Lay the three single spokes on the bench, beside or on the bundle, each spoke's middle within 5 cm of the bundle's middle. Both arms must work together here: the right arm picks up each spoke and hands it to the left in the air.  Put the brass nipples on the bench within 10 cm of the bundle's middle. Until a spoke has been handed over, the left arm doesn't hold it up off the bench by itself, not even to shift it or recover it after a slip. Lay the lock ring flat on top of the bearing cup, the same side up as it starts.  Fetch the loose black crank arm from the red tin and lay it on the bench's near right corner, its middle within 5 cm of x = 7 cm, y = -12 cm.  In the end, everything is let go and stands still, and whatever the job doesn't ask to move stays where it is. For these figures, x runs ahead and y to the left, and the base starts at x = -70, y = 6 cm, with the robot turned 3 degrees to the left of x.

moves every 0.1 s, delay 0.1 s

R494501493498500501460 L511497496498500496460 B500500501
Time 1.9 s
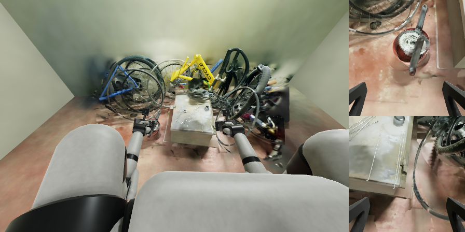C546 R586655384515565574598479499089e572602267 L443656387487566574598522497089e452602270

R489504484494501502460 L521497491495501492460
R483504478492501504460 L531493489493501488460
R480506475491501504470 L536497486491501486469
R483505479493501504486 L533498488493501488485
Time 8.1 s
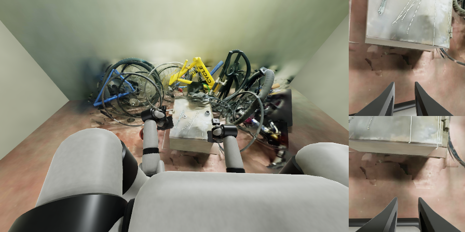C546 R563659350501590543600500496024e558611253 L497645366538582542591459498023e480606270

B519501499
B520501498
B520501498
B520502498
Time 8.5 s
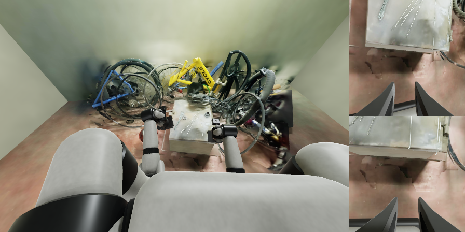C546 R560656352502590543600500495024e555609254 L494642367539582542591459497023e477604272

B520502498
B519502498
B519501499
B519501499
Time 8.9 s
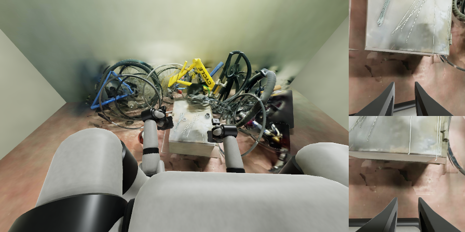C546 R565658350501590543600500496024e561611252 L499644365538582542591459498023e483606269

B519501498
B520501498
B520501498
B520501499
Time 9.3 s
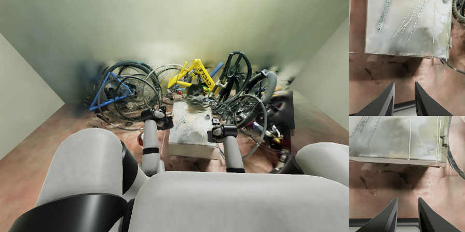C546 R563658354502590543600500494024e556610256 L497644370539582541591459496023e479606274

B520501498
B519501498
B519501498
B519501499
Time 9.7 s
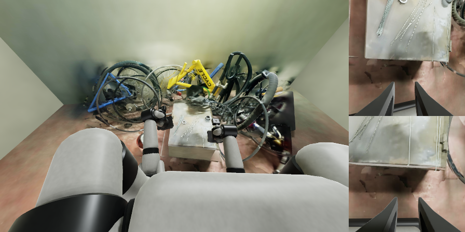C546 R561657351502590543600500495024e555610254 L495643367539582541591459497023e477605272

B520501499
B520501498
B520501498
B520501498
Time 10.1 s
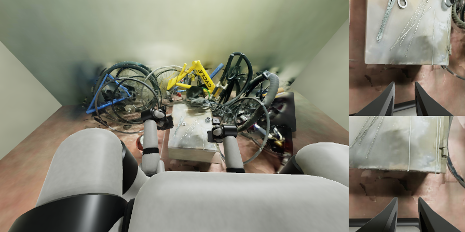C546 R562658351502590543600500496024e557610253 L495644366539582542591459498023e479606270

B519501498
B519501499
B519501498
B519501498
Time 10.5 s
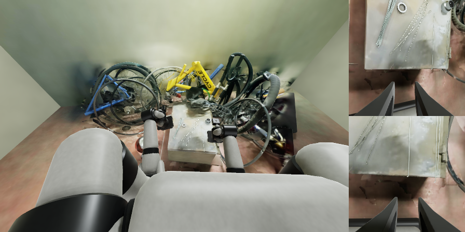C547 R561660349502590543600500495024e556613252 L495646365539582542591459498023e478608269

B520501498
B520501498
B520501499
B520501499
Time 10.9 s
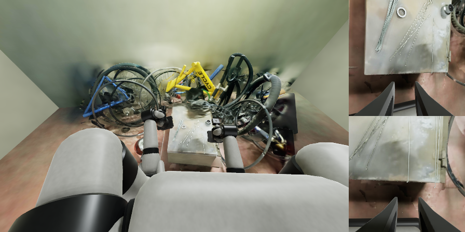C547 R568662348501590543600500496024e563614251 L502648363538582542591459498023e485610267

B520501499
B519501498
B519501498
B519500498
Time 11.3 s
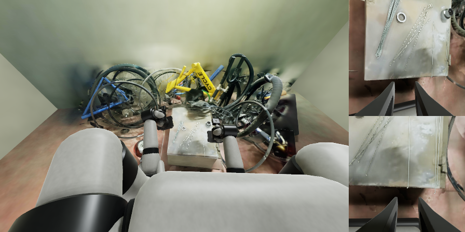C546 R564659352502590543600500496024e559612255 L497645367539582542591459498023e481607271

B519500498
B520500498
B520500498
B520500499
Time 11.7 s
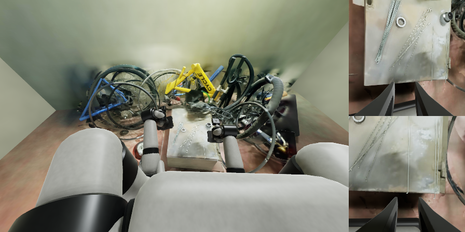C546 R564663349502590543600500495024e558615252 L498649366539582541591459497023e480610270

B520500499
B520500499
B519500498
B519500498
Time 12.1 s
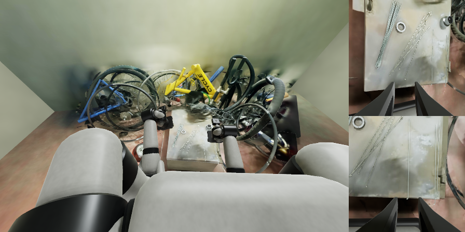C546 R567657348501590543600500496024e562610250 L501643363538582542591459498023e484605267

B519500498
B519500498
B520500498
B520499499
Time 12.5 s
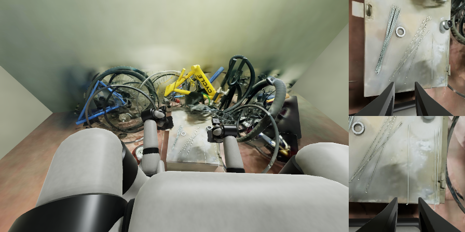C546 R564657356502590543600500496024e559610259 L498643372539582542591459498023e481605276

B520499499
B520499498
B519500498
B519500498
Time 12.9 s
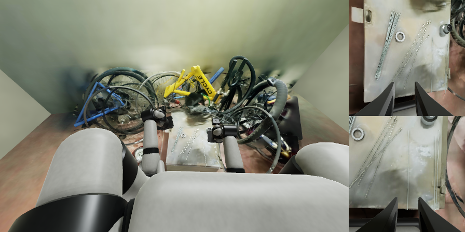C546 R563659349502590543600500496024e558611252 L496645365538582542591459498023e480607269

B519500498
B520500499
B520500499
B520500498
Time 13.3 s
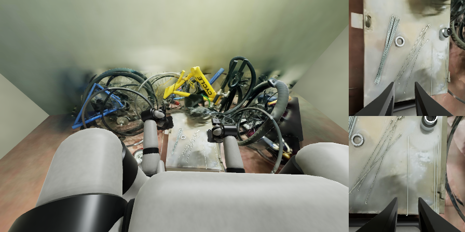C546 R563657350501590543600500496024e558610253 L497643366538582542591459498023e480605270

B520499498
B519499498
B519499499
B519500499
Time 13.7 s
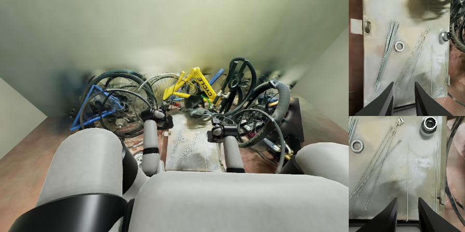C546 R563658353502590543600500496024e558610256 L496643369539582542591459498023e480605273

B520500498
B520500498
B520500498
B520500498
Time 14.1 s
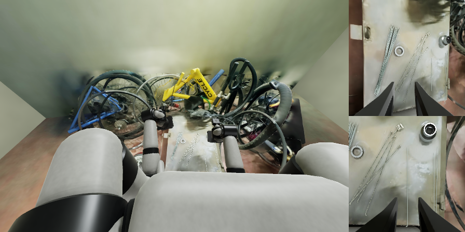C547 R562661350501590543600500497024e559613252 L496647365538582542591459499023e481609268

B514499499
B509499500
hold
hold
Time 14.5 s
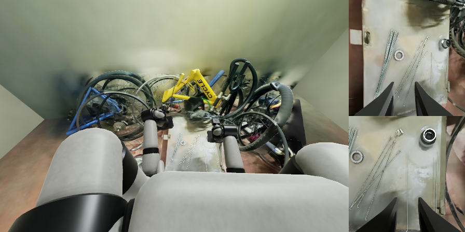C546 R566655345502590543600500495024e561608248 L500641361539582542591459497023e483604265

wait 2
R500507500e499507500 L500507500e499507500
R500514500e499514500 L500514500e499514500
R500520500e499520500 L500520500e499520500
R499522500e499522500 L499522500e499522500
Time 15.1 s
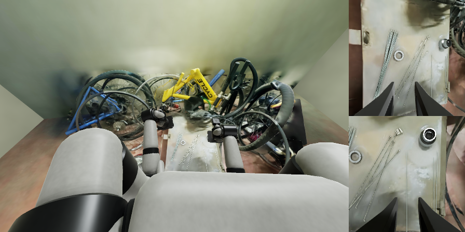C546 R562660350502590543600500496024e557612253 L496645366539582542591458498023e479608270

R499522500e499522500 L499522500e499522501
R499522500e499522500 L500522501e500521501
R499521500e499522500 L500522501e500521501
R499521500e499522500 L499522500e500522500
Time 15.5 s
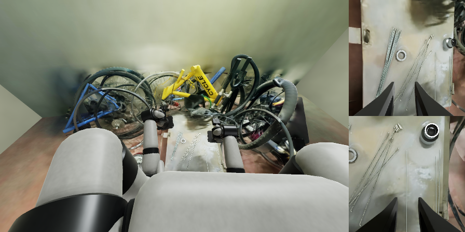C546 R562660347502590543600500495024e556612250 L496645363539582541591458497023e478607267

R499522500e500522500 L499523500e499522500
R499522500e499522500 L499523500e499522500
R499521500e499522500 L499522500e499521500
R499521500e499522500 L499522500e500521501
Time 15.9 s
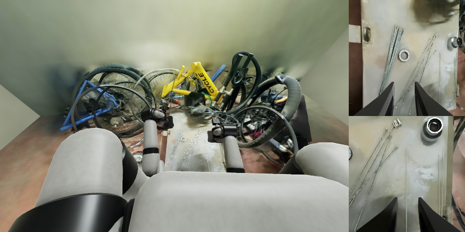C547 R562660347502590543600500495024e556613250 L496646363539582541591458497023e478608267

R499522500e499522500 L499522501e500521501
R499522500e500522500 L499522501e500521501
R499522500e500522500 L499522500e499522500
R499521500e500522500 L499523500e499522500
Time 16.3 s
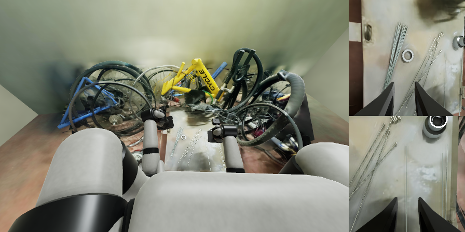C546 R559656353502590543600500496024e554608256 L493642368539582542591458498023e476604272

R499521500e500522500 L499522500e499522500
R499522500e499522500 L499522501e500521501
R499522500e499522500 L500522501e500521501
R499522500e500522500 L499522500e499522500
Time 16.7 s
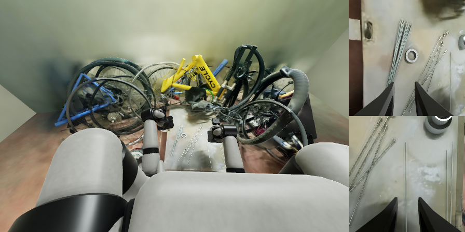C546 R565660349502590543600500496024e560613252 L498646364539582542591458498023e482608268

R499521500e500522500 L499523500e499522500
R499521500e500522500 L499523500e500522500
R499522500e500522500 L499523500e500522500
R499522500e500522500 L499522500e499521500
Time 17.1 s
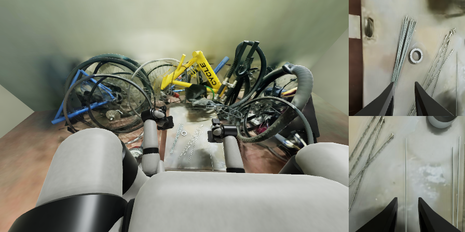C546 R560662351502590543600500497024e555614254 L493647366538582542591458499023e477609270

R499516500e500516500 L499516500e499515500
R499509500e500510500 L499510501e500509500
R499504500e499506500 L499506500e500505501
R499504500e500505500 L500505500e499505501
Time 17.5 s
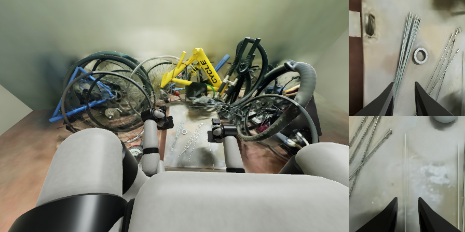C547 R560660345502590543600500495024e554612247 L494646360539582541591458497023e477608265

R499505500e500506500 L500505500e499506501
R499505500e500507500 L500505500e500507501
R499505500e500507500 L500505501e500506501
R499504499e499505500 L499505500e500505501
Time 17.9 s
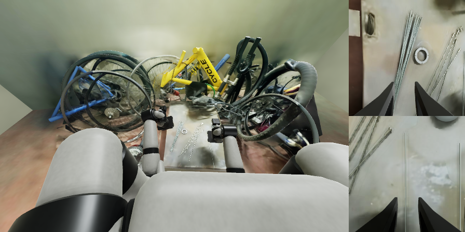C547 R560660345502590543600500495024e554612247 L494646360539582541591458497023e477608265

R499503500e500505500 L499504500e499505501
R499504500e500506500 L500504500e499505501
R500504500e500507500 L500505500e500506501
R499505500e500507500 L500505501e500506501
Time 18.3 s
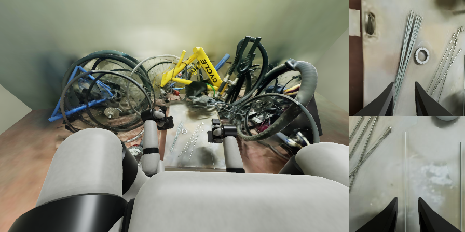C547 R561659348502590543600500496024e556611251 L495645363539582542591458498023e478606267

R499504499e499505500 L499505501e500505501
R499503500e500505500 L499504500e499505501
R499503500e500505500 L499503500e499505501
R499502500e500505500 L500503500e500505501
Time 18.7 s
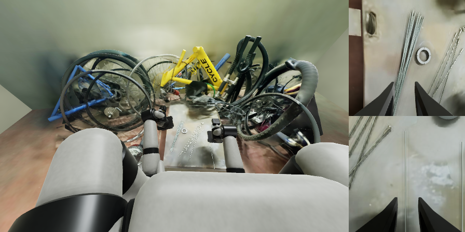C547 R561659348502590543600500496024e556611251 L494645363539582542591458498023e478606267

R499502500e500504500 L500503501e500504501
Re500502500 Le499501500
Re500501500 Le499501500
hold
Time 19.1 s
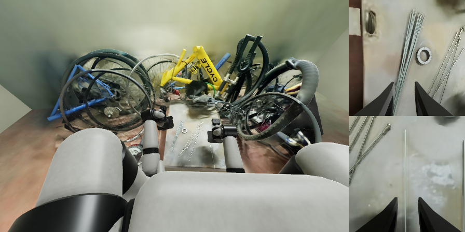C547 R561659348502590543600500496024e556611251 L494644363539582542591458498023e478606267

hold
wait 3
R500503500
R499507499
R499509499
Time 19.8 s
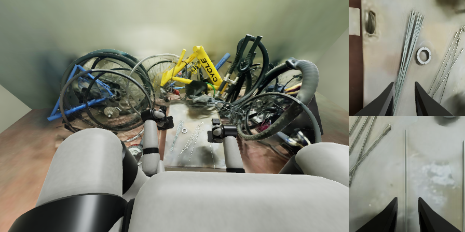C547 R560658348502590543600500496024e556611251 L495644363539582542591458498023e478606267

R499510498
R499510498
R499510499
R499511499
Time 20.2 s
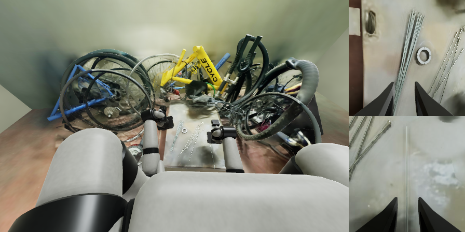C547 R560661348501590543600500496024e556611250 L494644363539582542591458498023e478606267

R499510499
R499510499
R499509500
R499508500
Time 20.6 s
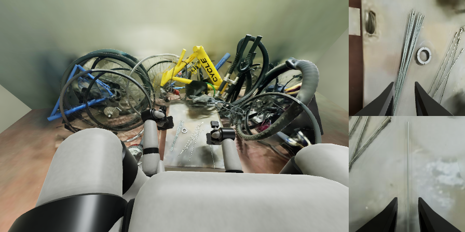C547 R560664347501590543600500496024e555611250 L494644363539582542591458498023e478606267

R500509500
R500510500
R500509499
R501506499
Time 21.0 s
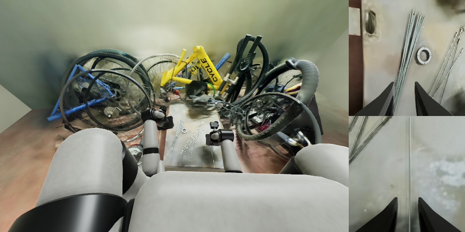C547 R559666347501590543600501497024e555611249 L494644363539582542591458498023e478606267

R501505501
R501505501
R501505501
R501505501
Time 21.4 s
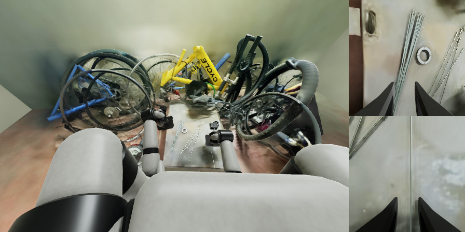C547 R559667347501590543600501497024e555611249 L494644363539582542591458498023e478606267

R501505500
R501505501
R501505501
R501506500
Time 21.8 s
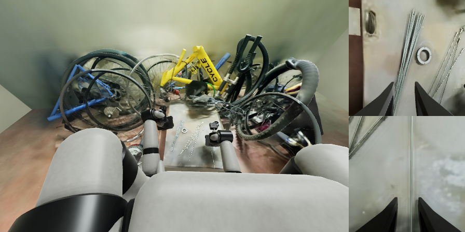C547 R559668347501590543600501497024e555611249 L494644363539582542591458498023e478606267

R501505501
R501505500
R502505500
R502506500
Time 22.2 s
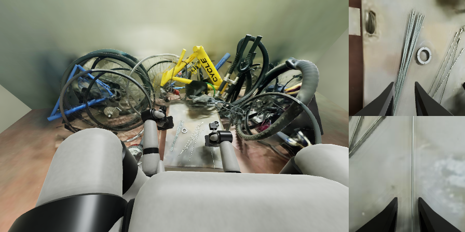C547 R558669347500590543600501497024e555611249 L494644363539582542591458498023e478606267

R500500500 L500500500
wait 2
R502501500
R502502500
R501503500
R501503500500500500476
R502501500500500500476
R501501500500500500490
R501502500
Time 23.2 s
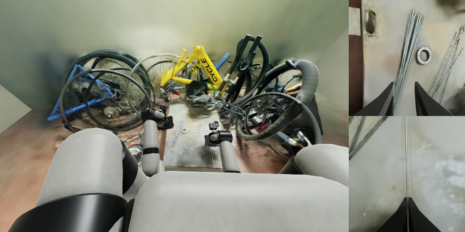C547 R558669348500590543600501497001e554611249 L494644363539582542591458498023e478606267

R501503499
R501502500
R500492500500500505499 L507501502501500496500
R498481501500500511499 L513502504501499493500
R490475506501500517499 L519502507502499490500
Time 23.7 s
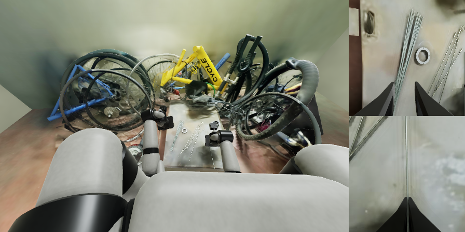C547 R558667347496591542600506496001e554611250 L495644364540581542590457498023e478606267

R482476510501500519499 L525503507502499487500
R473481513501500520499 L525503507502499487500
R467485516501500520499 L523504506502499487500
R476492512501500513499 L516502505501499491500
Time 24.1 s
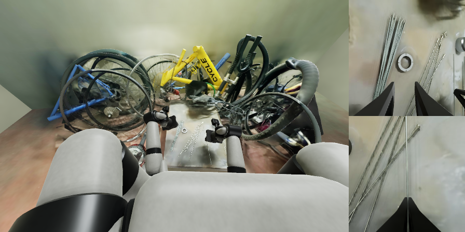C547 R550658350474586544595531497001e554611253 L504645366551573545582443498023e481606268

R476495510500501513499 L515503504501499492500
R470493512500501517499 L519502506502499490500
R474494510500500514499 L517502504502499491500
R477492512501500512499 L515502503501499491500
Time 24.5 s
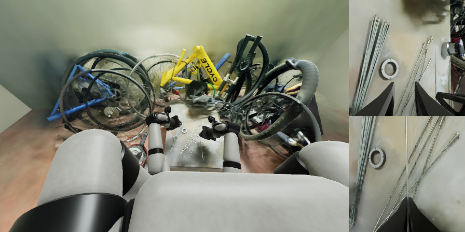C547 R540655355458579545587548496001e549609257 L510645368559566546576435498023e483606268

R477494511500500513499 L516501505501499491500e498500501
R475494510500500514499e497496510 L517502505501499491500e498500501
R486495507500500508499e501498506 L507503503501499496500
R492498507500501505499 L506501503501500497500
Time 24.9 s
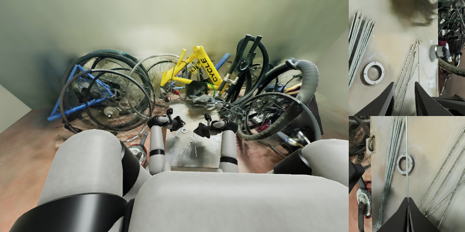C547 R530652358445571544578563497001e547608261 L515646369565559548568426499023e483606268

R491499507500501506499 L508500503502500496500
R488498507501501507499 L509500503502500496500
R489496507502500506499 L509499503501500496500
R492497506501500505499 L508500502501500496500
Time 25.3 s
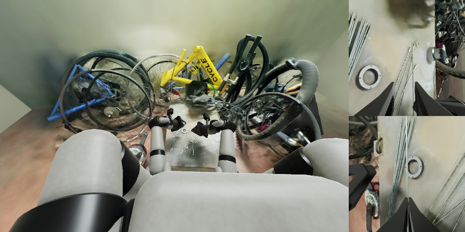C547 R527651360440567545573568497001e546607263 L517647370567556549565424498023e483606268

R493498505500501505499 L507500502501500496500
R493497506501501505499 L506499503501500497500
R492497505501500505499e504499503 L507500502501500497500
R494498505501500504499e505499503 L506498503501500497500
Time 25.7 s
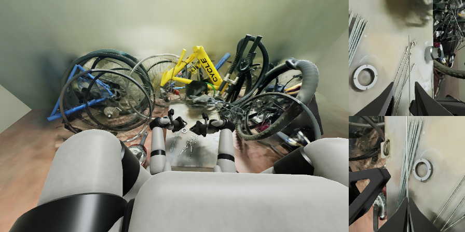C547 R524650361437563545569572497001e545607264 L519647370568554549563422498023e483606268

R500502503 L505499502
R501503501 L503499501
R501503501 L502497502
R501503501 L502497502
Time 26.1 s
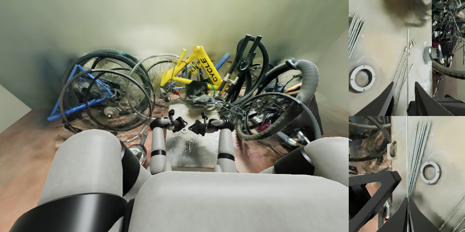C547 R523649362435561545568574497001e546607264 L520647370569553549562421499023e484606268

R502503501 L502497502
R502503501 L503497502
R501502501 L502498502
R501502501
R501502501
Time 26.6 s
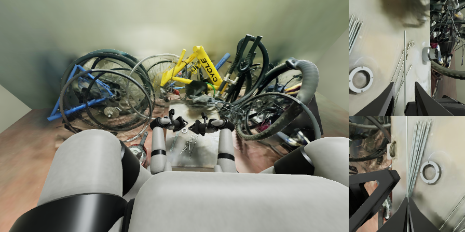C547 R523649362435561545568574497001e546607264 L520647371570553549561421498023e484606268

R501502501
R502503501
R501502501
hold
hold
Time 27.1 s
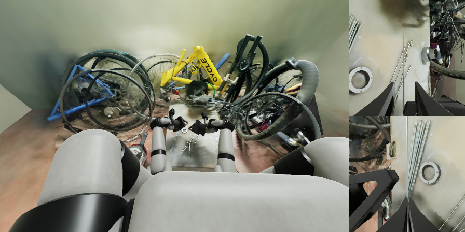C547 R523650362435561545568574497001e546607264 L520646371570552549561421498023e484605269

hold
L503504503
L506506505
L508508506
L508507506
L507507506
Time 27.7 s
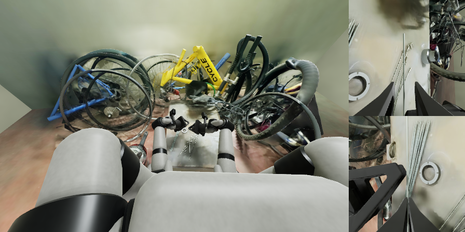C547 R523650363435561545568573497001e546607264 L523648373570552549560420498023e484605270

L507508506
L504506504500500501476
L502503501500500501476
L500501500500500501490
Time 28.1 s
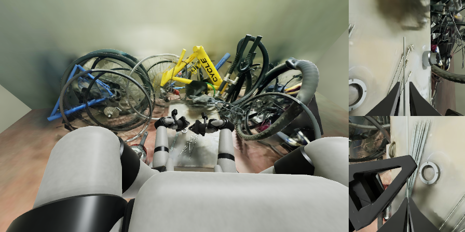C547 R523650363435561545568573497001e546607264 L525650375570552549560420498006e484603272

hold
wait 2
R500501499500500500523
R500501499500500500523
R500501500500500500517
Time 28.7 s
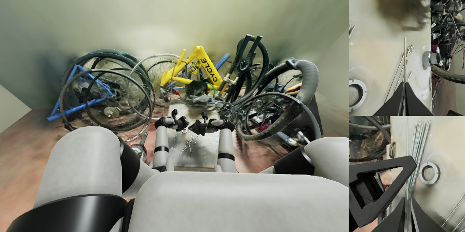C547 R523649363435561546568574497014e546607264 L525650375570552549560420498001e485603272

L498503499
L498502499
L498502499
L498503500
R509503497500500496500 L493503502501502505499
R518504495500500492500 L489505503501503509499
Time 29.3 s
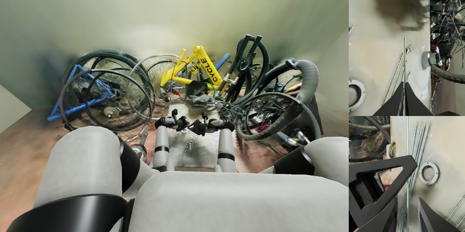C547 R523650363436562545568573497023e547607264 L525650375570552549561421497002e484603273

R528506492500500487500 L483505507502505514499
R534508489499499484500e521505490 L478508508502505517499
R536510486499499483500e524505489 L475508508502505518499
R536508486499499483500 L475508508502505518499
